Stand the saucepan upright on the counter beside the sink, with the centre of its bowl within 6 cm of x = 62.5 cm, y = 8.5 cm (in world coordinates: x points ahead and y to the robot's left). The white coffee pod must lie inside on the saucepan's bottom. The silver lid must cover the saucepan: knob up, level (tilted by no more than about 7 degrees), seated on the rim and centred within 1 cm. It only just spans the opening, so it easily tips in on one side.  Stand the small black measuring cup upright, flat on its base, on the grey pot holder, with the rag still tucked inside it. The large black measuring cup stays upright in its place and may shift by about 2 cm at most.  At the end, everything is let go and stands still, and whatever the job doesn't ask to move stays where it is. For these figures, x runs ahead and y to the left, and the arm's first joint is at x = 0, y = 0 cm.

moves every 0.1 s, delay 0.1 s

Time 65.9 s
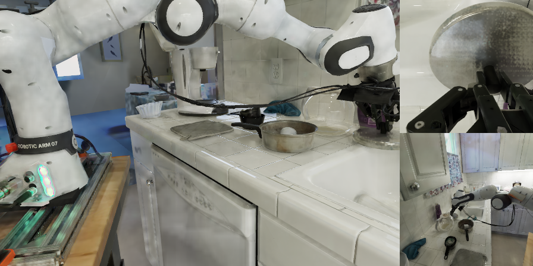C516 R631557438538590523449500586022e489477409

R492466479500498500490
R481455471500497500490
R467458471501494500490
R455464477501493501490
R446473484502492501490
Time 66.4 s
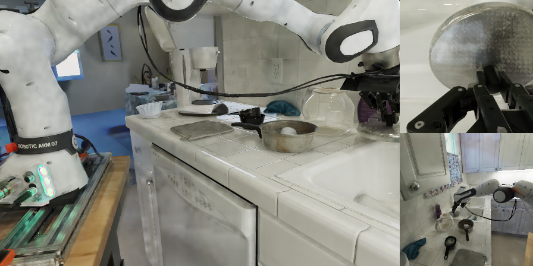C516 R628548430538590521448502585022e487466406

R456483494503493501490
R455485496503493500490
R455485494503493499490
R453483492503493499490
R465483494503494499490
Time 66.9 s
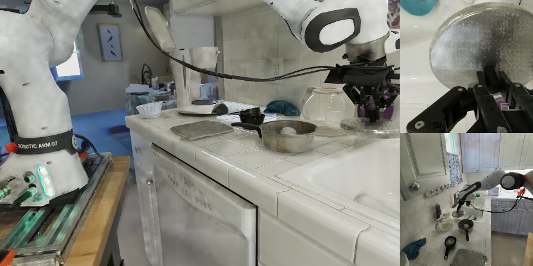C516 R612544425535591524442501582022e479446401

R464481496503494499490
R463480500503493498490
R458480502503492497490
R455481506503492497490
R454482509503491497490
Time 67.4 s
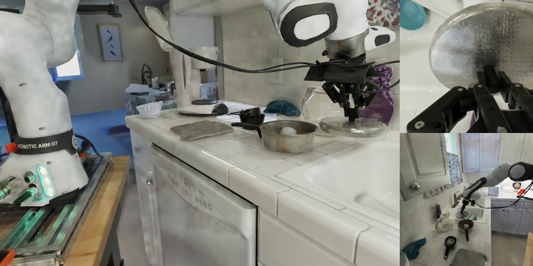C516 R596542423532591526436500577022e470434398

R454482512503491497490
R456483517502491497490
R459484521502492497490
R462485524502492497490
R476485519503494497490
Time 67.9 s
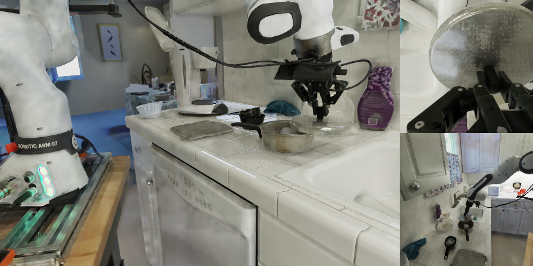C516 R575541429528591530428499570022e458423398

R482486518503495496490
R487486517503495496490
R490487518503495496490
R493486518503495496490
R497485516503496496490
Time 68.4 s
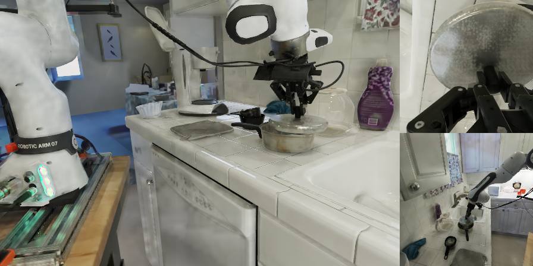C516 R565541435526591532424499565022e452419399

R502485513503497496490
R505485511503498496490
R507485511504498496490
R507485512504498496490
R508485512504498496490
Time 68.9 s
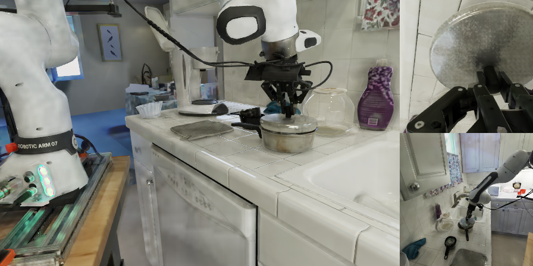C516 R560541437525591532423499564022e450418400

R508485512503498496490
R509485512503498496490
R511485511503498497490
R513485510504499497490
R515485509504499496490
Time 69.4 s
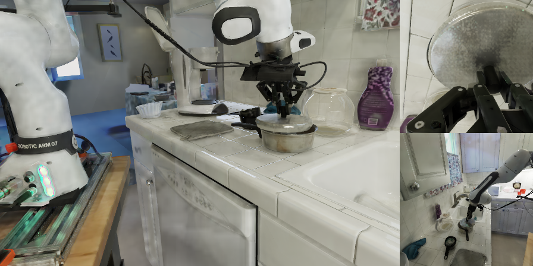C516 R558542439525591532422499562022e448417401

R516485508504499496490
R516485508504499496490
R516484508504499497490
R516486507503499497490
R513489506502499498490
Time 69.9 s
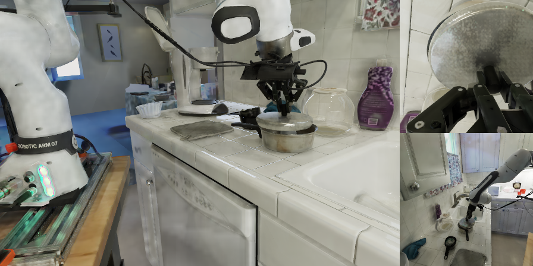C516 R560539440527590534422500562022e448417401

R508495504
R504500503
R501503502
R499504501
R500504501
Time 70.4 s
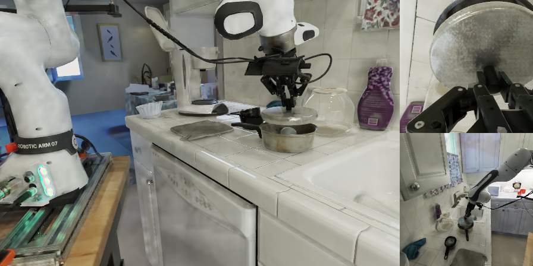C516 R562537441528589535421501562022e448417401

R500503501
R501502500
hold
hold
hold
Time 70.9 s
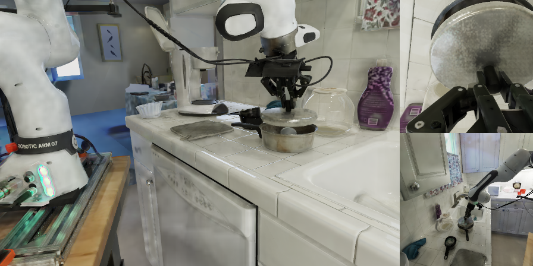C516 R562538441527589535421500562022e449417400

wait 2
R500504500
R500509500
R500512500
R501514500
R502510500
R504509499
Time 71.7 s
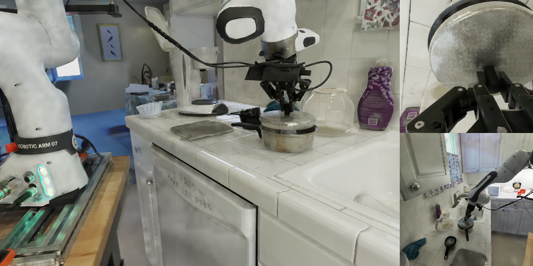C516 R561541441526590536421498561022e450418400

R505508499
R505507499
R504508499
R504509499
R504508499
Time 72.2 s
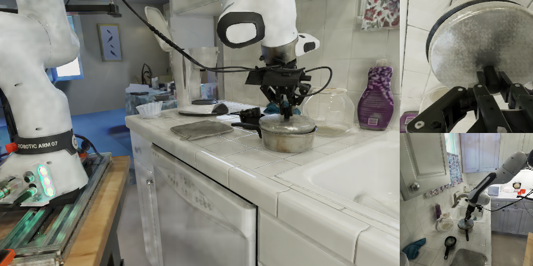C516 R561543441525590536421498561022e452419400

R504506500
R503505500
R503505499
R503505499
R503505499
R501504500
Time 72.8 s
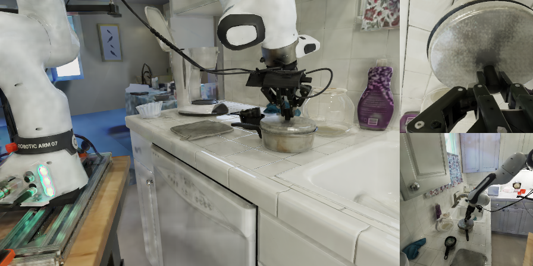C516 R562544441526590536421499561022e453419399

R500503500
hold
hold
R498500500
R498500500
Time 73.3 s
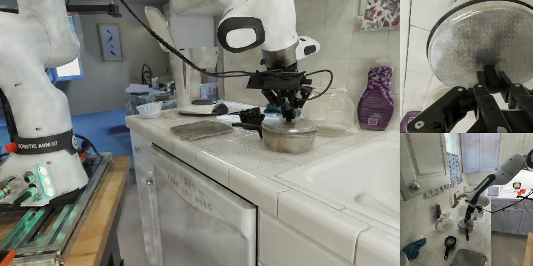C516 R562545441527589536421500562022e454420399

R498500500500500500523
R498500500500500500523
R498500500500500500523
R498500500500500500516
R499499501500500500507
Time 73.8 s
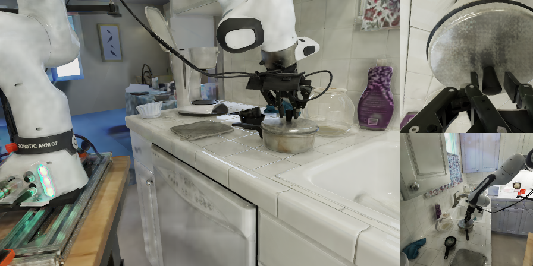C516 R562545441528589535421500562042e454420399

R499498501
R499498501
R500498500
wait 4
R496487495
R493475490
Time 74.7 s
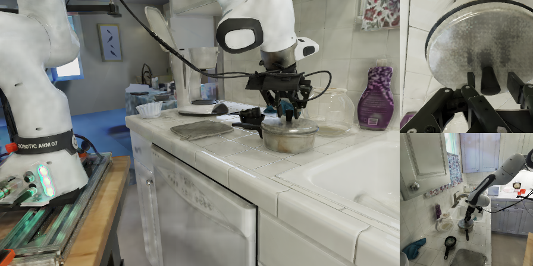C516 R562545441528589535421500562045e453420400

R485466498498494500540
R477461507496488500540
R474472522494482500540
R474485533492479500531
R479498529492482500522
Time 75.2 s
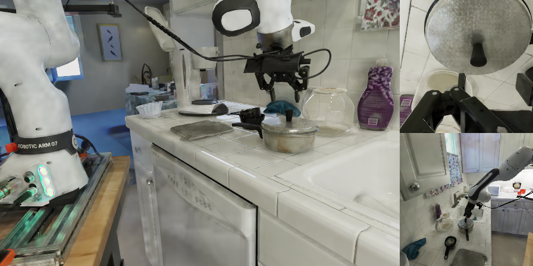C516 R559534445527589536416504554070e446415402

R482506532491481500513
R484508533491480500500
R488508526492482501500
R489507531492481501500
R492507535491480500500
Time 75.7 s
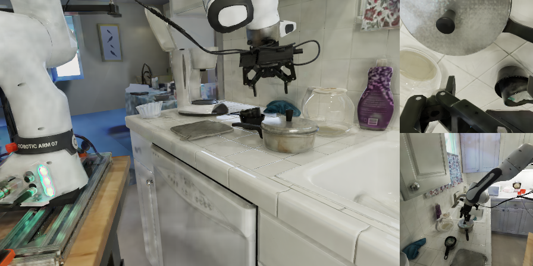C516 R553533459521592533406510532087e444415405

R496507530493483500500
R496508534493482500500
R496509534492482501500
R498509530492483501500
R499508529493485501500
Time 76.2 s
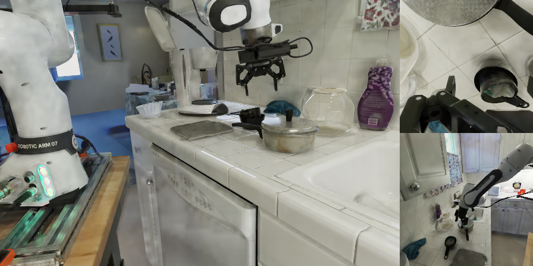C516 R548534472516594530401514509087e446416408

R501508524494487501500
R502508520494488501500
R503508516494490501500
R503508512495491501500
R505507507495494501500
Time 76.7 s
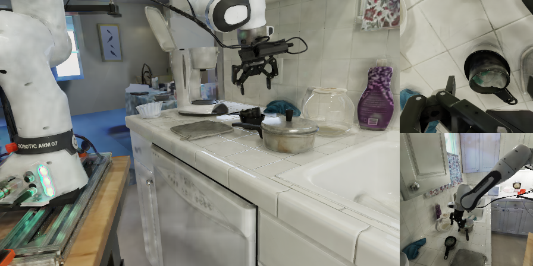C516 R546534482513595527401515493087e448417411

R505507505496495501500
R505507504496495501500
R505507505495494501500
R504507506495494501500
R504507506495494501500
